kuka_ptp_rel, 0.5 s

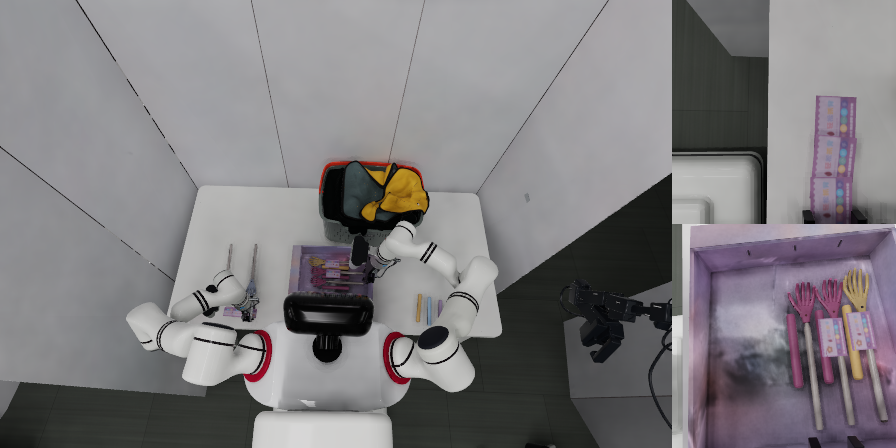R joints 49 87 -124 -90 -108 -82 151, 310 -115 115, -1 23 -97, 100 -9 -3, 25. L joints -13 -81 132 106 134 75 42, 196 287 12, 0 0 -100, 100 1 0, 32. Camera -104 -16 1292, 46 1 -89, 2 -100 0

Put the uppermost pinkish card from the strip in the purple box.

R: PTP_REL {A1 -14.44, A2 -5.28, A3 2.31, A4 -12.08, A5 -5.64, A6 -4.17, A7 35.92}
R: GRIP(25.1)
L: PTP_REL {A1 -1.83, A2 4.80, A3 -4.15, A4 8.69, A5 -5.42, A6 6.71, A7 -3.66}
L: GRIP(21.7)
